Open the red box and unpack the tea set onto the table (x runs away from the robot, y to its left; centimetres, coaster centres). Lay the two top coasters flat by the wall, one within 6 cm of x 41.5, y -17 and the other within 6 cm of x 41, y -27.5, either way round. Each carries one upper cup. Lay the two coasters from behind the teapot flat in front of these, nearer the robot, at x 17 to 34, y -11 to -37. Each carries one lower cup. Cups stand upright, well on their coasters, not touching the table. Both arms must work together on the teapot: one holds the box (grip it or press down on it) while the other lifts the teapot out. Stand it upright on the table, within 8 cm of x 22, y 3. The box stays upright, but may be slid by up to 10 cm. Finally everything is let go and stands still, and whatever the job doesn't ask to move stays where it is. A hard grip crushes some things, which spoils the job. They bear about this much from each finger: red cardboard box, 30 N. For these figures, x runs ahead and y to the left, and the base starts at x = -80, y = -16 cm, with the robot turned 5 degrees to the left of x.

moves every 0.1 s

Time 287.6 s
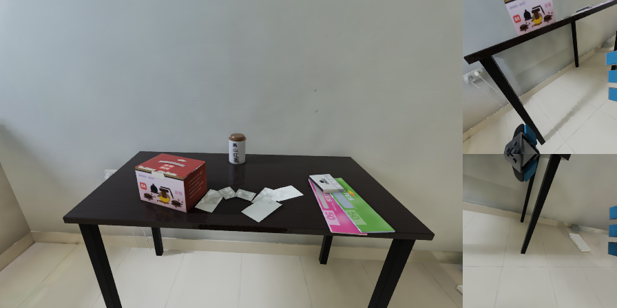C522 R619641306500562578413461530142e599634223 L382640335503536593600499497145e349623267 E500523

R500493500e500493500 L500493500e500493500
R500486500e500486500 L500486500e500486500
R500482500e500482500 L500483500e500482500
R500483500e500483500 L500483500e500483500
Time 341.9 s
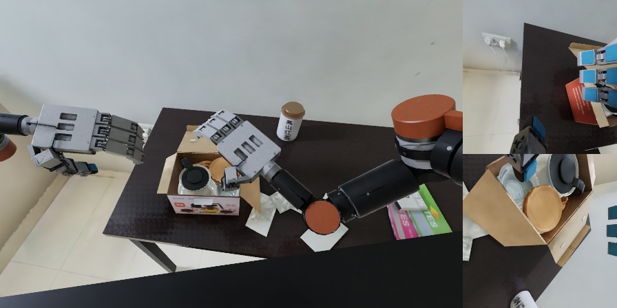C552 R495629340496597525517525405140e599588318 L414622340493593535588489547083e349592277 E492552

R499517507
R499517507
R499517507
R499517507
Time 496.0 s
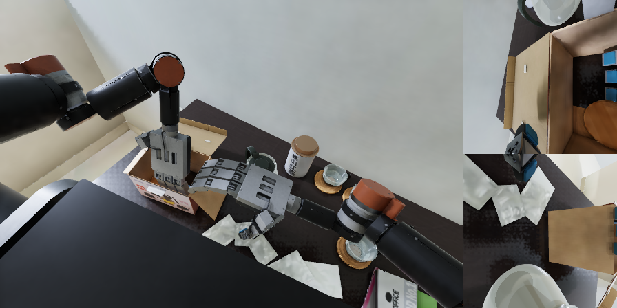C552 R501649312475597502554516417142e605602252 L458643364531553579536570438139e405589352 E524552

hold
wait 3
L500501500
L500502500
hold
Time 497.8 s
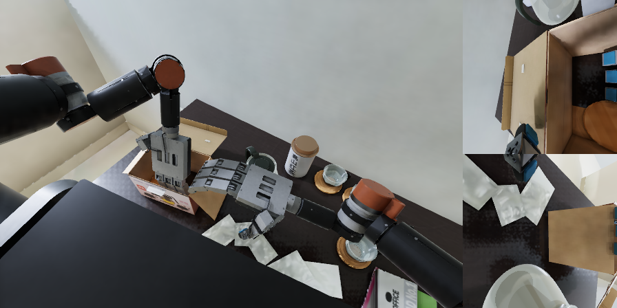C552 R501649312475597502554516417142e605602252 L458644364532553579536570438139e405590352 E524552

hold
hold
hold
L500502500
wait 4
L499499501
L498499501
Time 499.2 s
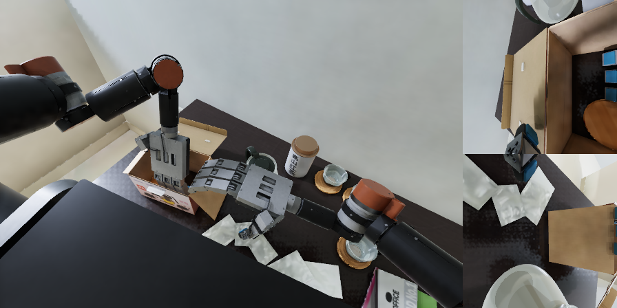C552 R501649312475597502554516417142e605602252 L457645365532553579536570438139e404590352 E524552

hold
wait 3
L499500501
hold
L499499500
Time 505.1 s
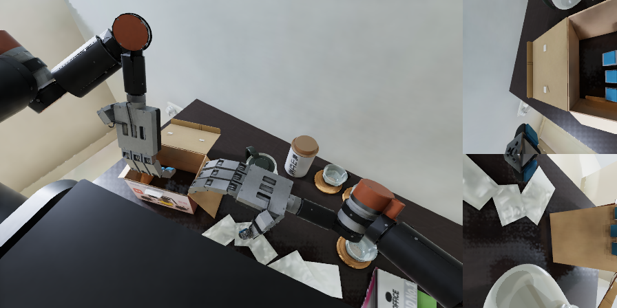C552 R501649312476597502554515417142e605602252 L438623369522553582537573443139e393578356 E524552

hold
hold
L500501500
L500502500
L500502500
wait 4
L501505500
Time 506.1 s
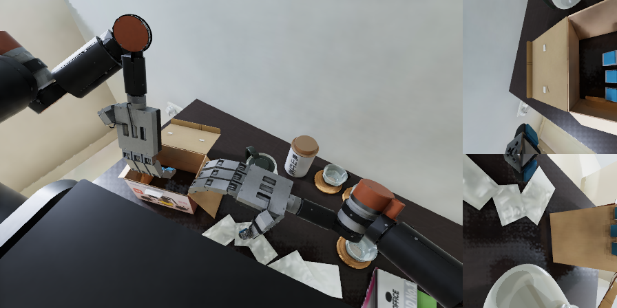C552 R501649312476597502554515417142e605602252 L439624369522553582537573443139e393578356 E524552

L502508500
L502509500500498501500
L501511501500496501500
L499508501499492502500
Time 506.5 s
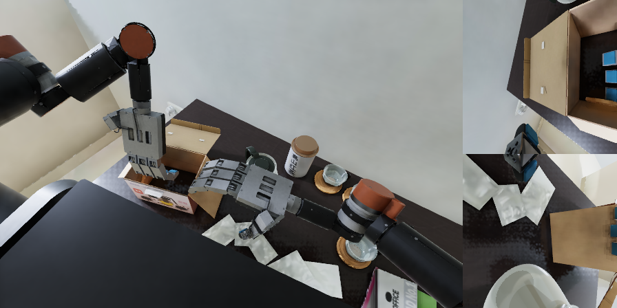C552 R501649312476597502554515417142e605602252 L439628370517553583539574445140e394580355 E524552

L497506501499488503500
L498505501499486503500
L498505501499485503500
L498505501498485504500
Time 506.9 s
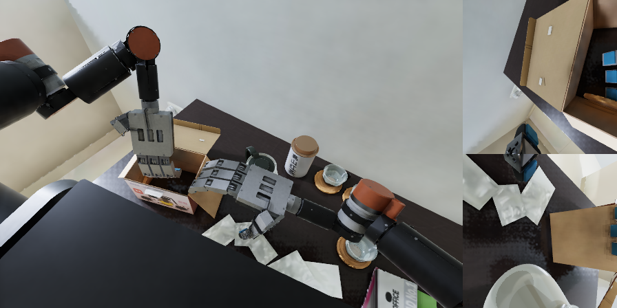C552 R501649312476597502554515417142e605602252 L438630370498555584546575452140e396581355 E524552

L498505500497485504500
L498506498498485503500
L497507496498485503500
L498508493497485503489
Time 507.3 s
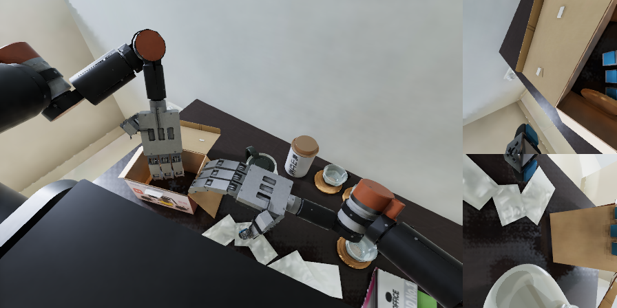C552 R501649312476597502554515417142e605602252 L436633369472557577552576463136e398583355 E524552

L499508490496486503489
L498508488497487502490
L498509487498487502492
L498508487499488501489
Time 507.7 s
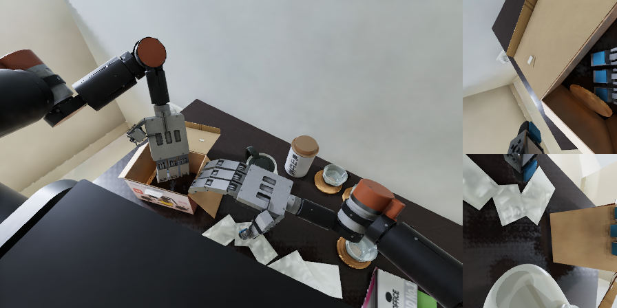C552 R501649312476597502554515417142e605602252 L435637364454558567557577471115e398587354 E524552

L498507487500490500492
L499504493500495500500e497509497
Le502506498
hold
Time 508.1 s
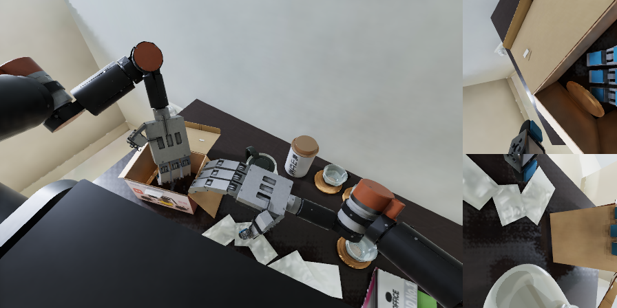C552 R501649312476597502554515417142e605602252 L435638361450558564559577475107e396590353 E524552

hold
hold
L503505496497500500488
L506510493495500500488
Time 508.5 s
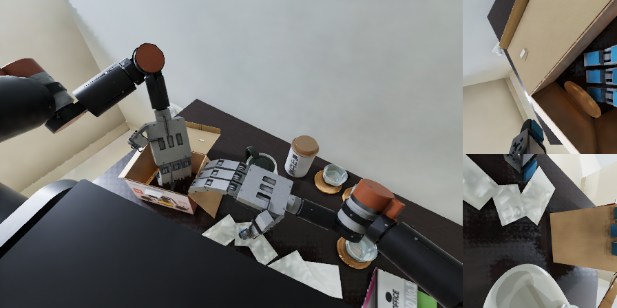C552 R501649312476597502554515417142e605602252 L436640360450560562559576473096e397591352 E524552

L504512492495498499488
L502513492494497499490
L502513493494497498487
L503513494494496497490
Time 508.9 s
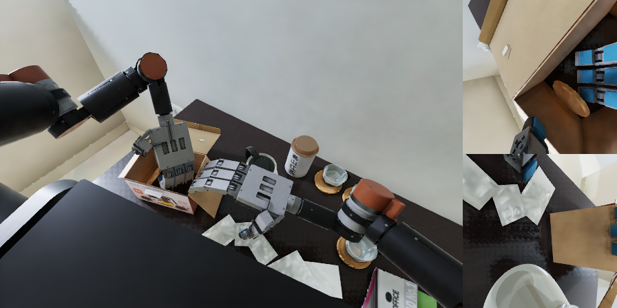C552 R501649312476597502554515417142e605602252 L437645357448567554562572469073e397594351 E524552

L501513494494496496489
L500517495495497496490
L500500500500500500500
L500500500500500500500 B500500500
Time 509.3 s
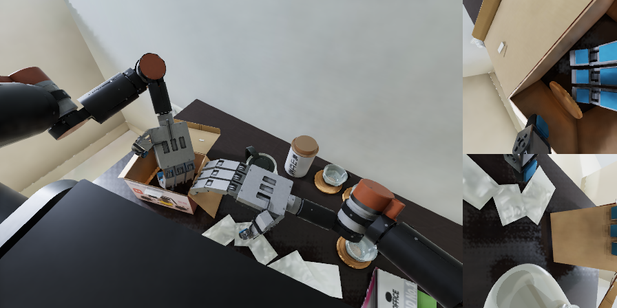C552 R501650313476597502554515417142e605602252 L438646356449570551564570468059e397595351 E524552

L504511501499500495500
L499504498
hold
hold
L499503499
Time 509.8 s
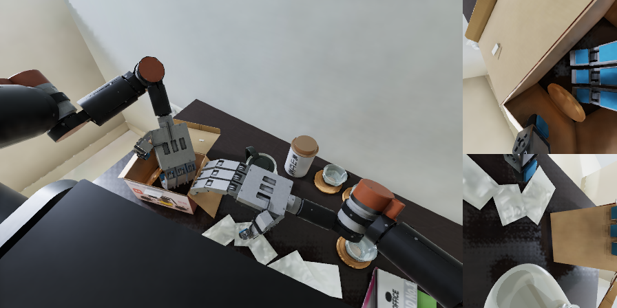C552 R501650313476597502554515417142e605602252 L438648356451571550566568468059e396596350 E524552

L498505497499499500500
L499506497498499500496
L499506497498499499500
L500506497498498497495
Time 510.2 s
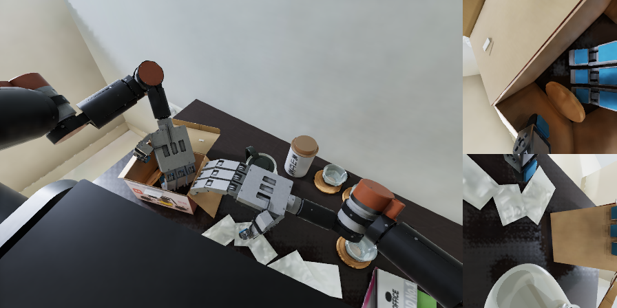C552 R501650313476597502554515417142e605602252 L438650354451573547567566467054e395598349 E524552

L501507498497499496500
L501506497497499497500
L501506497497498497500
L500507497496498497491
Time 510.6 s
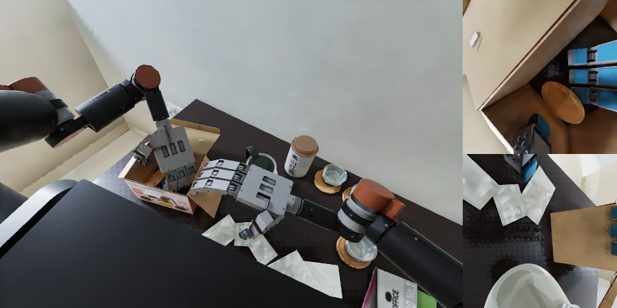C552 R501650313476597502554515417142e605602252 L438653354454577543571562466051e393599348 E524552

L500506497496498497491
L501506497496498497500
L500506497495498498500
L499505497495498499492
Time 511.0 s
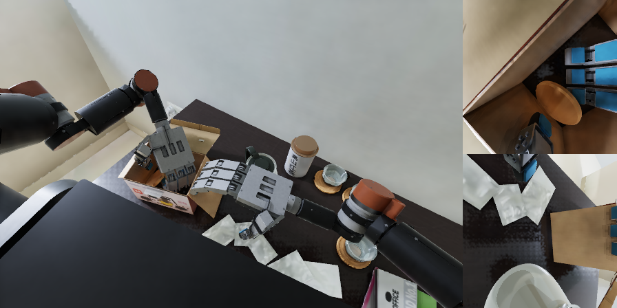C552 R501650313476597502554515417142e605602252 L438656352456582535575556464039e393601347 E524552

L499505497495497499492
L499504497497498499500
L499502497498499499500
L498502498498499499494
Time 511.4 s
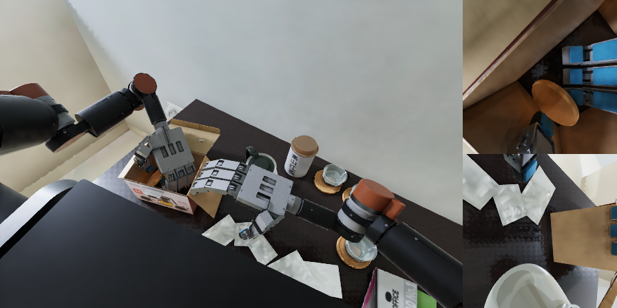C552 R501650313476597502554515417142e605602252 L438657351456585530577553463030e393602347 E524552

L498503498498499500494
L499502499
hold
hold
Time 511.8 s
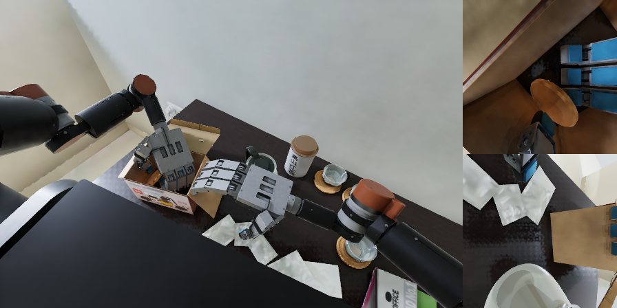C552 R501650313476597502554515417142e605602252 L437658351456585529577552463024e392602346 E524552

hold
L500501499501498500500
L499503498501497500500
L498503497500498499493
L498503497500497499493
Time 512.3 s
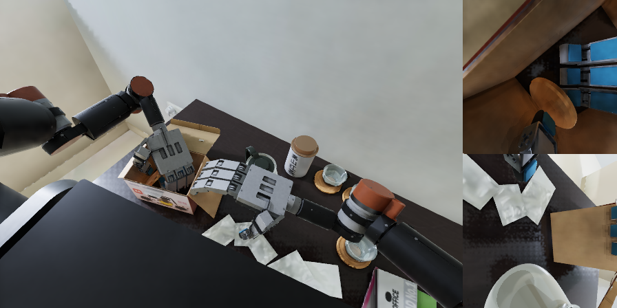C552 R501650313476597502554515417142e605602252 L437659350456585528578552466018e390604346 E524552

L499504498500497499500
L500505497
L500505497500498499494
L499505498500498498494
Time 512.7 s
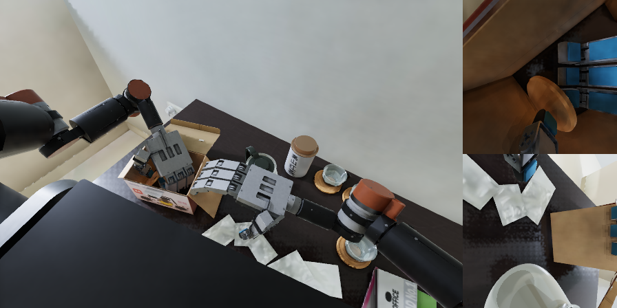C552 R501650313476597502554515417142e605602252 L437661349456586526580550468011e388605344 E524552

L499503498
hold
hold
hold
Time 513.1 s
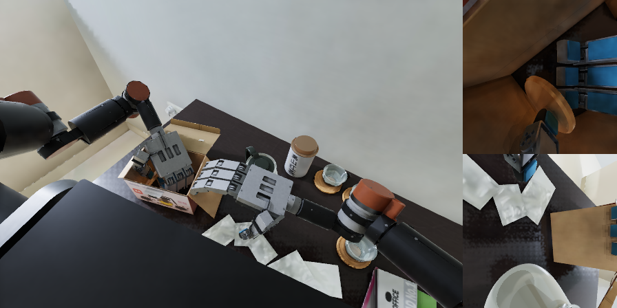C552 R501650313476597502554515417142e605602252 L437661348457586526581550468009e387605344 E524552

hold
L500500500500499500496
hold
hold
